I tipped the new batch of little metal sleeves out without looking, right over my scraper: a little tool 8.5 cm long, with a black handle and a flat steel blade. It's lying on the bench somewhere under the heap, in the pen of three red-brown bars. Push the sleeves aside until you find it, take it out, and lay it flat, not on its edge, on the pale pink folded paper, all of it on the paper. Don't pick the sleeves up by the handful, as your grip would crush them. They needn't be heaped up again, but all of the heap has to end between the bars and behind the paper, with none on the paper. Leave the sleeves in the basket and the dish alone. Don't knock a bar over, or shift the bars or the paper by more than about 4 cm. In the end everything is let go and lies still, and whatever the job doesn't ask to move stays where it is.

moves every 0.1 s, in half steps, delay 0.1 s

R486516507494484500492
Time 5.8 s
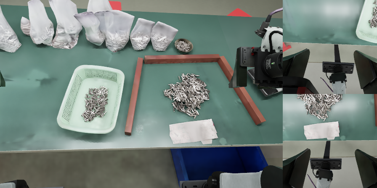C560 R586606326497588547600501504087 L407606315496589545600500508087

R473532512488470499492
R457552521484458497487
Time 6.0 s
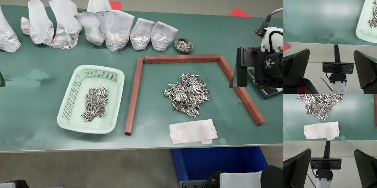C560 R586607327497589546600500507080 L407606315496589545600500508087

R440566528482450497492
R448550523488460499495
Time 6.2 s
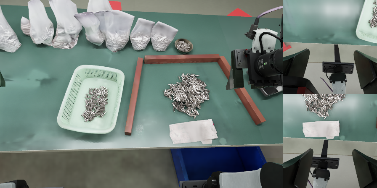C560 R582612329493592539598499518072 L407606315496589545600500508087

R450548525490460499492
R448550527492460499492
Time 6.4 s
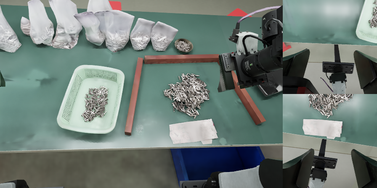C560 R579615330492593536597499524071 L407606315496589545600500508087

R446550525490462499495
R442558526488460499491
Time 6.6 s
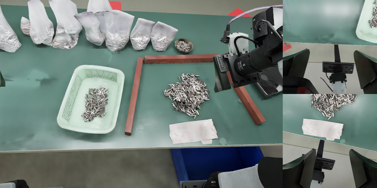C560 R575620332489594532594499535065 L407606315496589545600500508087

R440560528488458499492
R446554523490462499495
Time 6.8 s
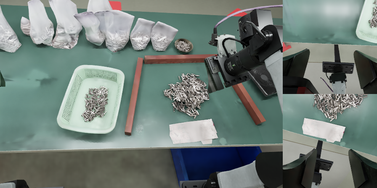C560 R572623334488595530591499540060 L407606315496589545600500508087

R444556522490460497492
R442560522490460497492
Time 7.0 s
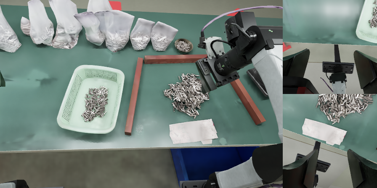C560 R569628336487596526587499549056 L407606315496589545600500508087

R447552521490462497495
R445560520488460495491
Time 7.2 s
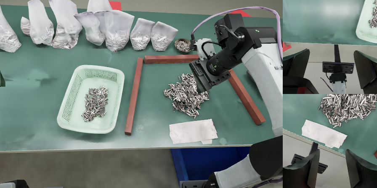C560 R563633339486597522581499558050 L407606315496589545600500508087

R444562522488460493491
R451554519488464493495
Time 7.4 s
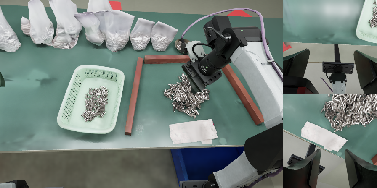C560 R560637341486597518576499565042 L407606315496589545600500508087

R451558519489462491492
R450556523491460489492
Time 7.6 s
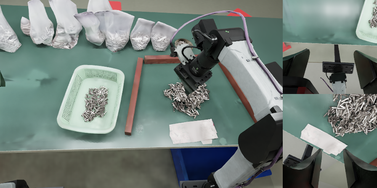C560 R556642342486598513570501571039 L407606315496589545600500508087

R456544523495462492495
R452546527495460490492
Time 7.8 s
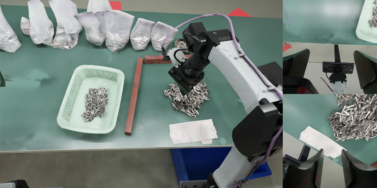C560 R551648344487599509563502578034 L407606315496589545600500508087

R452548529497458488492
R458542525497464488494
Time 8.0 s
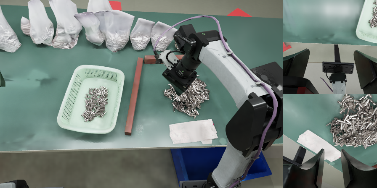C560 R548651346488599507556501583027 L407606315496589545600500508087

R454550523495460488500
R456552525495460486500
